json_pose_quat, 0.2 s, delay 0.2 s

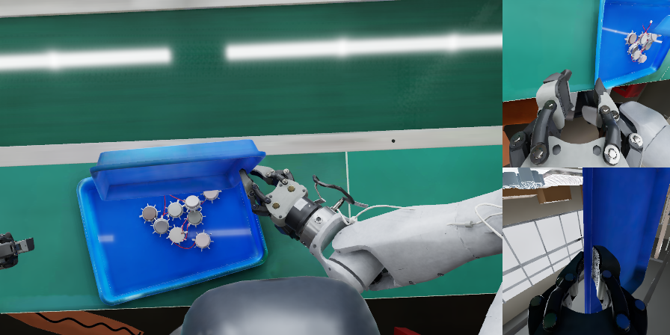R 382 14 216, 65 72 -24, -71 69 12, 11. L 276 425 140, 23 -41 -88, 18 -87 45, 28. Camera 191 12 1294, 18 -1 -98, -5 -100 0
{"right": {"position": [0.382, 0.014, 0.216], "rotation": [0.547, -0.274, 0.739, 0.282], "gripper": 0.011}, "left": {"position": [0.276, 0.425, 0.140], "rotation": [0.223, 0.964, 0.114, 0.093], "gripper": 0.028}}

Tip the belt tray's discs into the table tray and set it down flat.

{"right": {"position": [0.373, -0.038, 0.218], "rotation": [0.506, -0.131, 0.790, 0.320], "gripper": 0.000}, "left": {"rotation": [0.223, 0.964, 0.114, 0.094]}}
